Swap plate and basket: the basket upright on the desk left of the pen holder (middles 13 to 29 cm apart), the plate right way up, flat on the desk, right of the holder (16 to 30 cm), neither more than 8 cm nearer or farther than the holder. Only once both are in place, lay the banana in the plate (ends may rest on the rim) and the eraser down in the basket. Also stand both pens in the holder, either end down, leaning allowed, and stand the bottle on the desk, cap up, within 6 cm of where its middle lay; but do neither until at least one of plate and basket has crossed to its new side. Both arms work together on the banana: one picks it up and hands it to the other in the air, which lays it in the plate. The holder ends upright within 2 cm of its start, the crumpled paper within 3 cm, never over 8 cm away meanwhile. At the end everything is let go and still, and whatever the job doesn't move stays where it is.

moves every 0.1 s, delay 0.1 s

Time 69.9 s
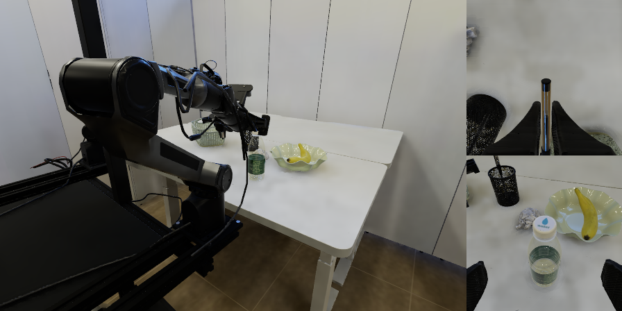C521 R510545425537549579590501457099 L489570493512598515401512501007

R501497500
R501498500
R501498500
R501498500
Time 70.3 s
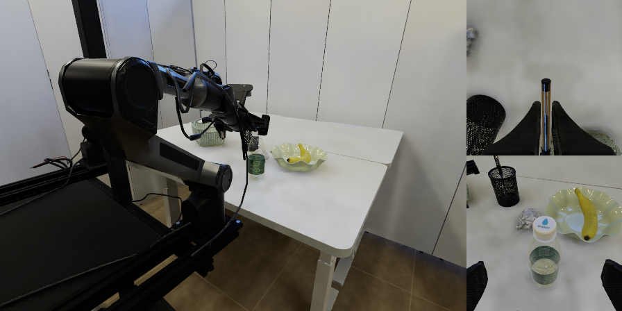C521 R510545425537549579590501457099 L489570493512598514401512501007

R501498500
R501498500
R501498500
hold
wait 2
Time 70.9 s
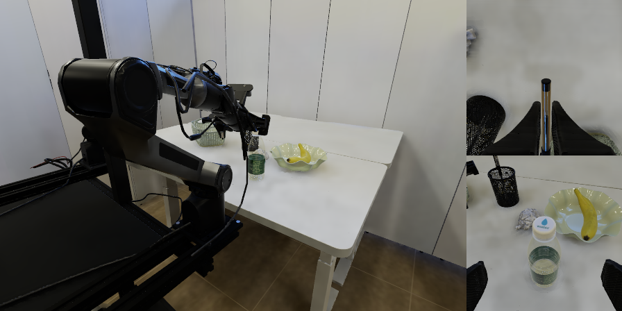C521 R510544425537549579590501456099 L489570493512598514401512501007

L509486504500493494494
L518472507499486488494
L528449513496477479494
L534433518495471473494
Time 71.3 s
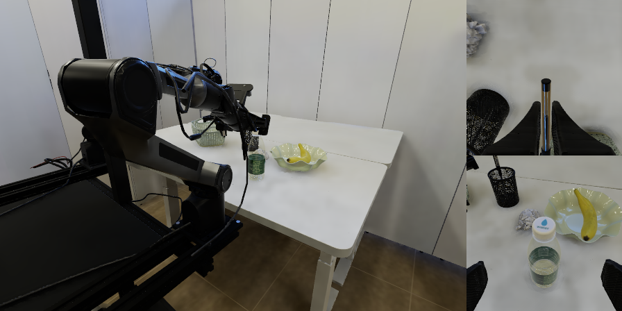C521 R510544425538549579590501456099 L492566493517597515402518493007

L533422521492467469494
L529418523490466468494
L523417523488467468494
L519417522486468467494
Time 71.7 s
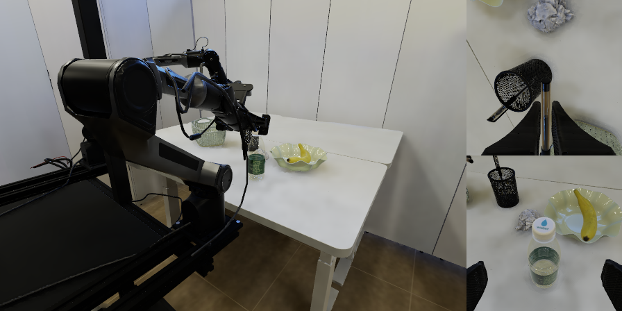C521 R510544425538549579590501456099 L502539499544588518424547456007

L520426522484471467494
L523435521482472465494
L532455521480475464494
L538471521478477463494
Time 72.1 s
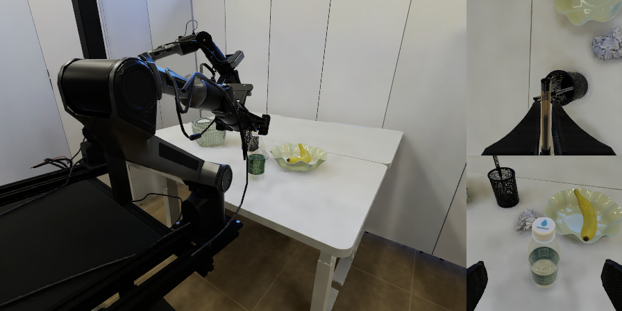C521 R510544425538549579590501456099 L508520505566572521461557427007

L542493521476480463494
L542510522474481464494
L534517524473482464494
L526518525472482463494
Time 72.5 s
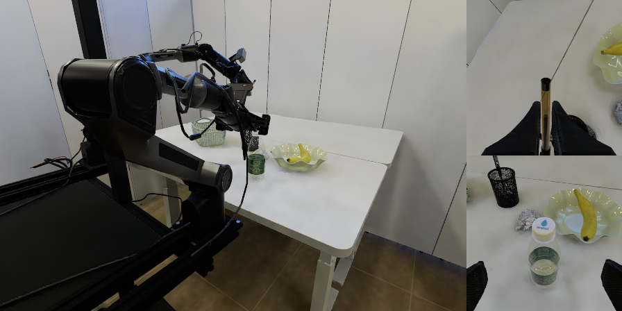C521 R510544425538549579590501456099 L520524510584550521498541409007

L514517527473483464494
L505513527474484465494
L500516523480487472494
L499520519486490478494
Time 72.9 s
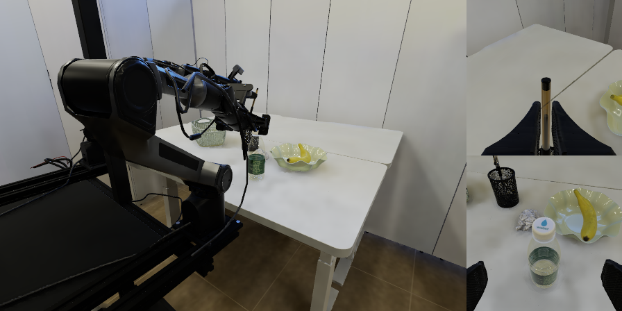C521 R510544425538549579590501456099 L522534516592528526524510403007

L501532513493494487494
L504545510496496493494
L505554507498497496494
L505556506500498497494
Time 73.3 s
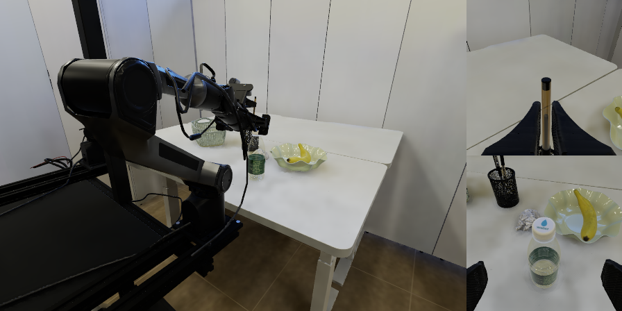C521 R510544425538549579590501456099 L522545517593522529529502404007

L504548506500498497494
L504540505501498496494
L503522505501499496494
L502508504501499496494
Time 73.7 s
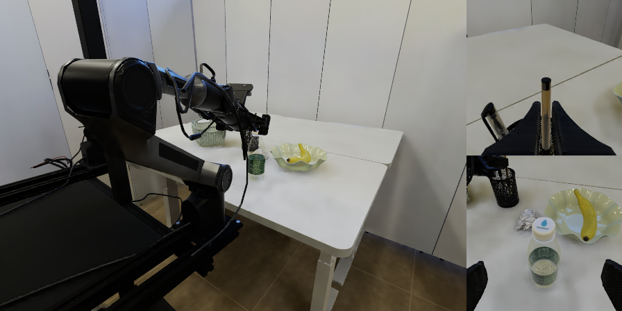C521 R510544425538549579590501456099 L523562518593521530530502405007

L501500503500499497494
L501498503500499497494
L501498503
L501498503
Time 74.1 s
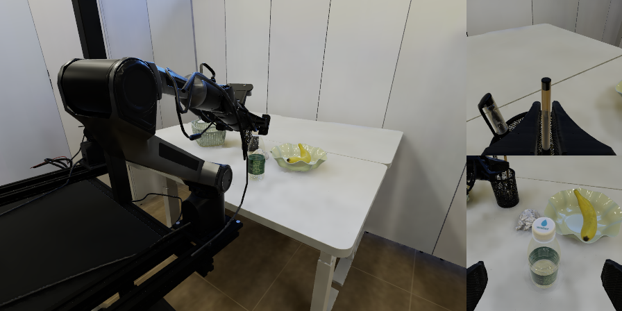C521 R510544425538549579590501456099 L523563518593521530530502405007

L501498503
L501498503
L501498503
L501498503
L501499503
L501500502
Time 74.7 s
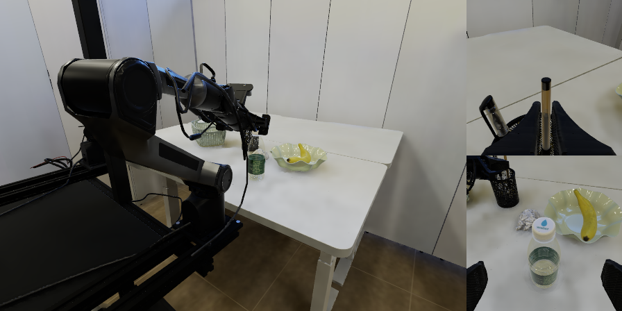C521 R510544425538549579590501456099 L523562518593519530531501405007

L501501502
L500500502
L500500502
hold
L500500502
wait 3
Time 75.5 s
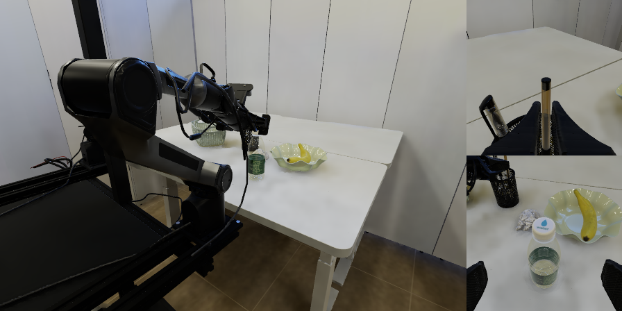C521 R510544425538548579590501456099 L523563518593519531531501405007

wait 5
L501499500501500500520
L501499500501500500520
L501499500501500500514
hold
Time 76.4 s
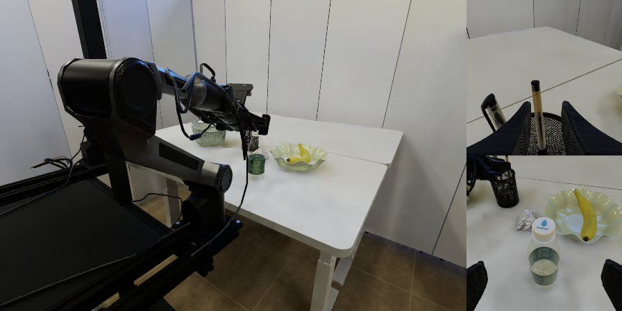C521 R510544425538548579590501456099 L523563519593519531531501405026

hold
hold
hold
L489488496
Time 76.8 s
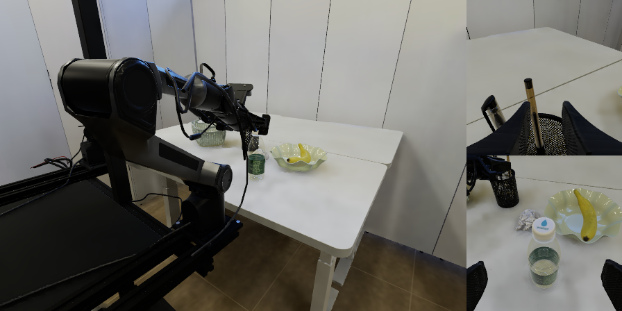C521 R510544425538548579590501456099 L523562519593519531531501405026

L479477493
L463467496498499503540
L452459501497498504540
L437463507496496507540
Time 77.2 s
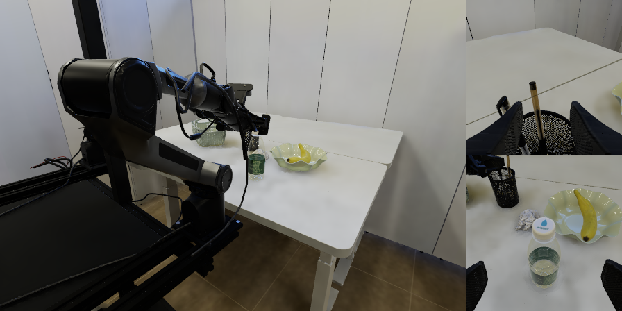C521 R510544425538548579590501456099 L514554517593521531532501405060

L427470511495495510540
L422480509494494512527
L421487505493494513511
L434494500494496511500
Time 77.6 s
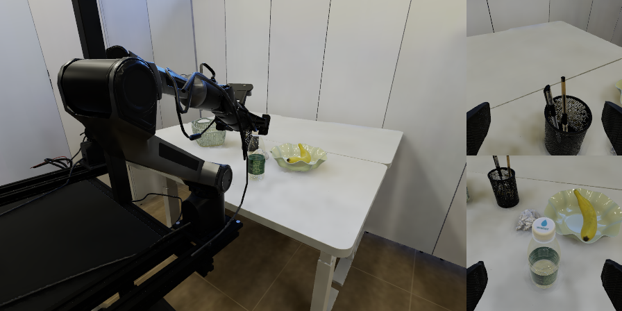C521 R510544425538548579590501456099 L490543522588531537539500408099

L447500498495497509500
L468503497497498506500
L483504497498499504500
L492504497
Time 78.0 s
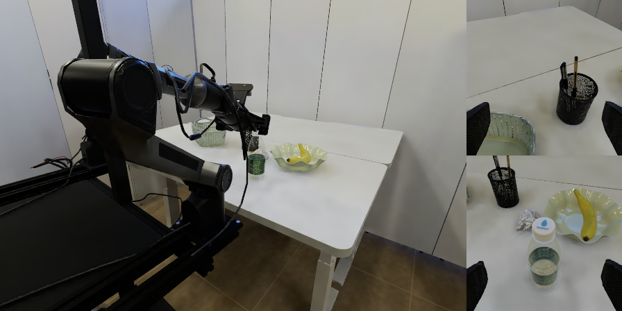C521 R510544425538548579590501456099 L478541522584538538541499409099

L494504498
L494504498
L495503498
L495503498
L495503498
L495503498
L495503498
L495503498
L495503498
L495503498
L496502499
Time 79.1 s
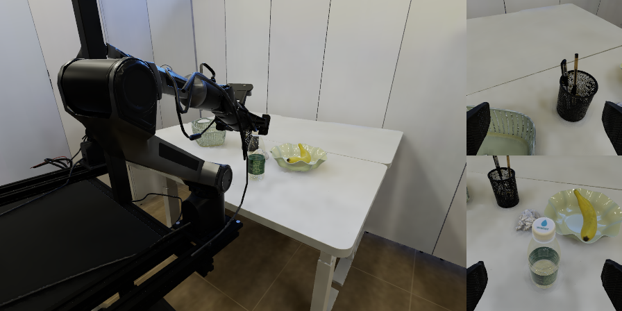C521 R510544425538548579590501456099 L478542521584539538542499409099

L498501500
hold
hold
hold
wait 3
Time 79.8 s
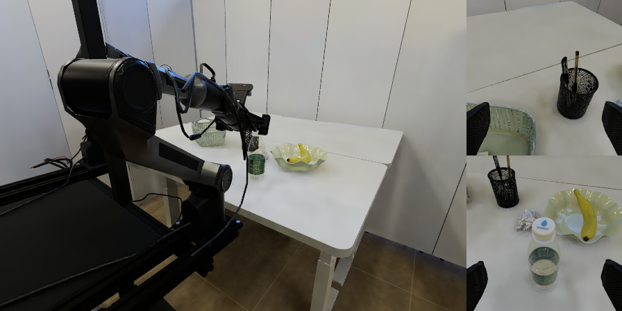C521 R510544425538548579590501456099 L477542521584539538542499409099

hold
hold
hold
hold
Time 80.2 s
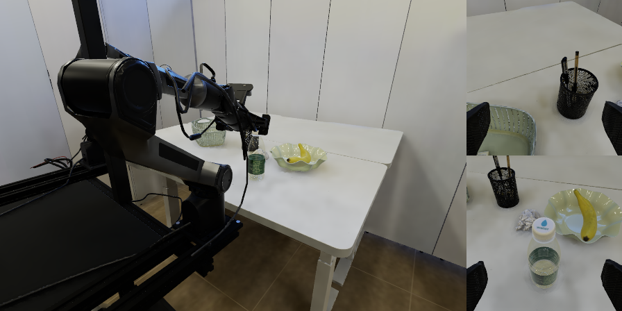C521 R510544425538548579590501456099 L477542521584539538542499409099

hold
hold
hold
hold
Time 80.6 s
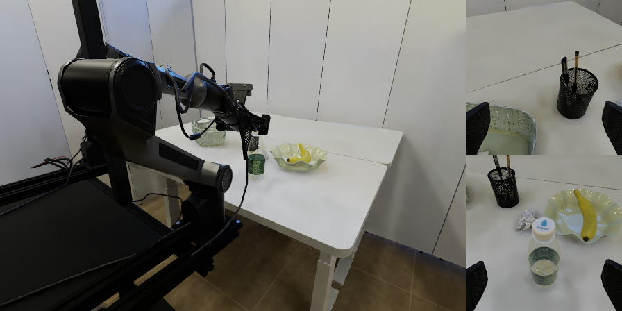C521 R510544425538548579590501456099 L477542521584540538542499409099

done
